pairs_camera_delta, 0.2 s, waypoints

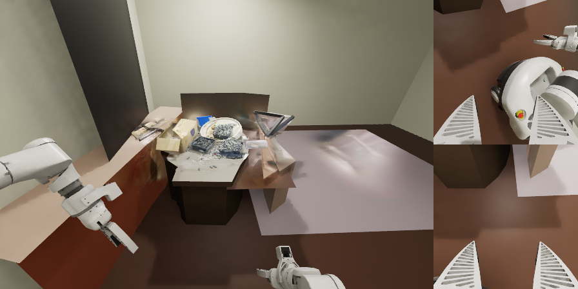R 243 551 756, -2 51 86, 100 2 1, 119. L -308 340 588, 47 83 28, 75 -21 -63, 119. Base. Camera 698, 0 -87 -49

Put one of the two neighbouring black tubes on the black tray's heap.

R: position x=+0 y=+0 z=+0 | L: rotation rx=-0.1 ry=+0.0 rz=+0.1 | base forward=+9 left=+4 turn_left=-0.6
